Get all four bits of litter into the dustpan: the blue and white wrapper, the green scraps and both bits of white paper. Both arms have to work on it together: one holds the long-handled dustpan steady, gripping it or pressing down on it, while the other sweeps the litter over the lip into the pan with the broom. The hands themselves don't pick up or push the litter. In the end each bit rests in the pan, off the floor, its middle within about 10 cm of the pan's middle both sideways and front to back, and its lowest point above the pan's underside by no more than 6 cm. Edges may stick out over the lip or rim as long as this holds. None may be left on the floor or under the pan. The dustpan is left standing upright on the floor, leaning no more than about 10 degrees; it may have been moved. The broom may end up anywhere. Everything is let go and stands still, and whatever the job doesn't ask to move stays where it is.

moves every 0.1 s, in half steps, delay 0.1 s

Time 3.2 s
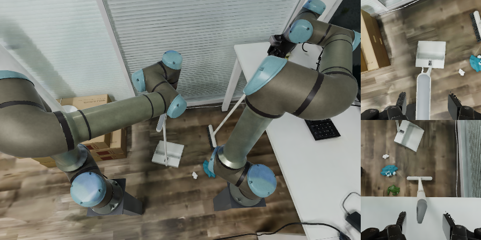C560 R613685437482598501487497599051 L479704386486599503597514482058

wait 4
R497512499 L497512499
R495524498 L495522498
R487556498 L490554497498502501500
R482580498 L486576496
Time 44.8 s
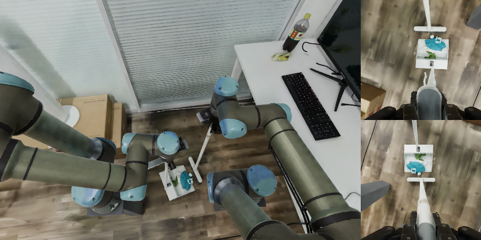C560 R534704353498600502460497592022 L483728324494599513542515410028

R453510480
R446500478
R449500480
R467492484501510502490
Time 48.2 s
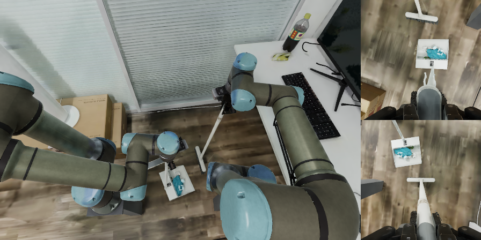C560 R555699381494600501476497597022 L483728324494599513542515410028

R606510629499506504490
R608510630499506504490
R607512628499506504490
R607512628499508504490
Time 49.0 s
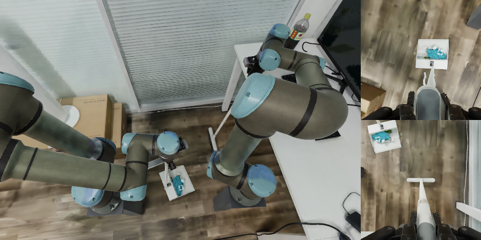C560 R592702425490600502485497599022 L483728324494599513542515410042

R563522554498502505490 L501478497500500500508
R553532531498502505490 L502458495
R532530508 L507422489
R522518507501500504490 L508402487
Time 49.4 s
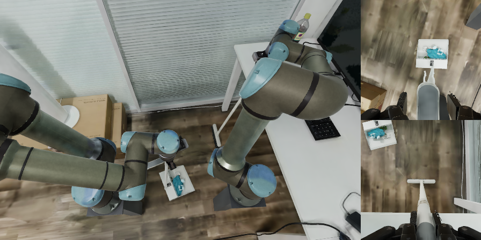C560 R605707435487599501487498599022 L483722323493599513542515410056

R508508504 L508412487
R503504501 L505436490
R500502500500500500535 L501472496
R500502500500500500535 L501486497
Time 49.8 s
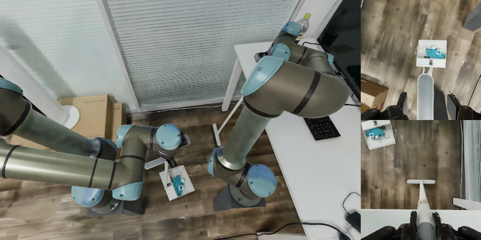C560 R606708435486599501486497599022 L484709322494599514542515410056

R500500500500500500535
R499500498498500501525
R501486497498500501513
R504470501
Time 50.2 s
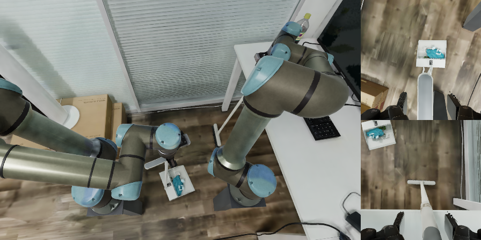C560 R606708435486599501486497599057 L484708321494599513542515410056

R508440499
R511418501
R513406500
R513406500
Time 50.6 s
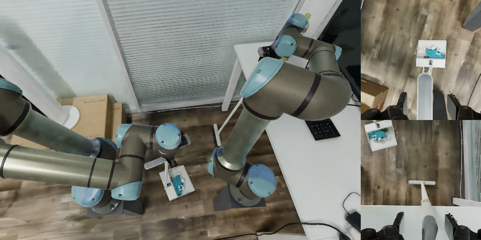C560 R607697435486599501486498599057 L484709321494599513542515410056

R510428499
R508450499
R504480499
R502490499
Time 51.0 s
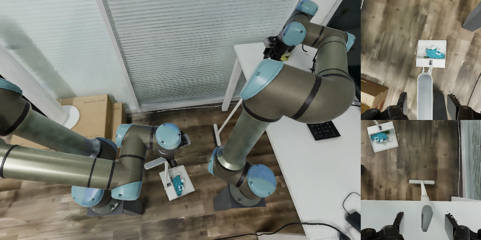C560 R608686435486599501486497599057 L484708321494599513542515410056

hold
hold
hold
hold
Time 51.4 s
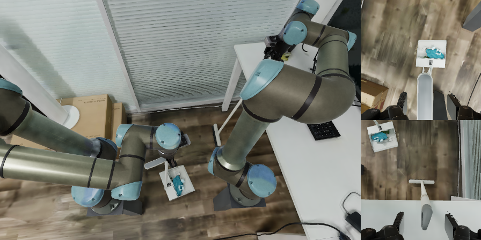C560 R609685435486599501486497599057 L484708321494599513542515410056

hold
hold
hold
hold
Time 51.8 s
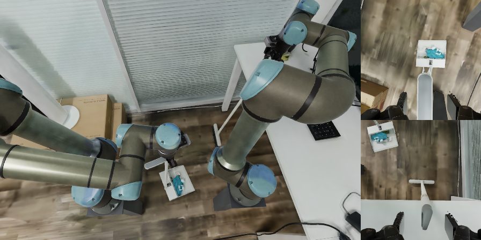C560 R609685435486599501486497599057 L484708321494599513542515410056

hold
hold
hold
hold
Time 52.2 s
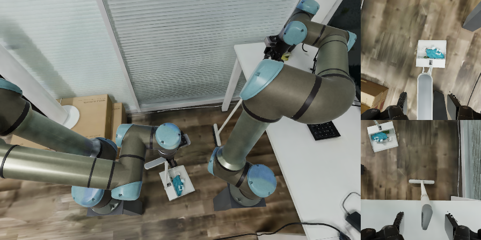C560 R609685435486599501486497599057 L484708321494599513542515410056

done
